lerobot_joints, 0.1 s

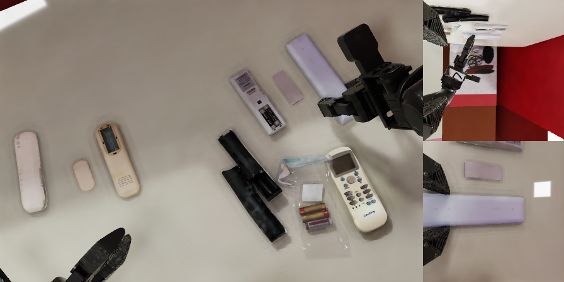R joints -14 -43 26 -82 -50 50 -4, 447 -364 15, 41 8 -91, 18 -98 -1, 48. L joints 6 47 -30 -90 104 34 -38, 323 79 191, 43 -91 0, 0 0 100, 73. Camera 154 16 1181, 25 -10 -96, -38 -92 0
{"right_j1.pos": -13.7, "right_j2.pos": -43.1, "right_j3.pos": 25.8, "right_j4.pos": -82.1, "right_j5.pos": -49.7, "right_j6.pos": 49.9, "right_j7.pos": -4.2, "right_grip.pos": 50, "left_j1.pos": 5.8, "left_j2.pos": 47.1, "left_j3.pos": -29.9, "left_j4.pos": -90.3, "left_j5.pos": 103.9, "left_j6.pos": 34.0, "left_j7.pos": -38.2, "left_grip.pos": 77}

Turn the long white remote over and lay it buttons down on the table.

{"right_j1.pos": -13.7, "right_j2.pos": -43.0, "right_j3.pos": 26.0, "right_j4.pos": -81.8, "right_j5.pos": -49.5, "right_j6.pos": 49.9, "right_j7.pos": -4.3, "right_grip.pos": 3, "left_j1.pos": 5.8, "left_j2.pos": 47.1, "left_j3.pos": -29.9, "left_j4.pos": -90.3, "left_j5.pos": 103.9, "left_j6.pos": 34.0, "left_j7.pos": -38.2, "left_grip.pos": 78}
